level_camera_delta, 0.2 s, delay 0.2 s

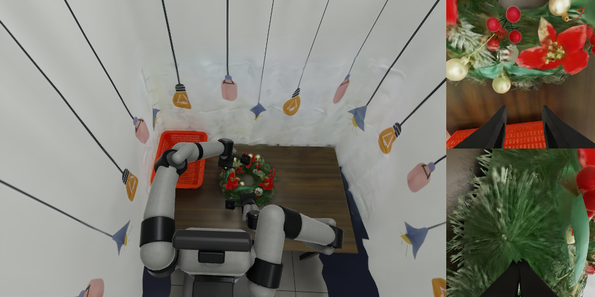R 102 1200 430, -8 73 67, -1 -68 74, 0. L 6 1106 553, -2 100 -6, -19 -6 -98, 33. Camera 1244, -1 86 51, 100 1 0

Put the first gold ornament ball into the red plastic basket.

R499511489496500500500 L551504471492497507501
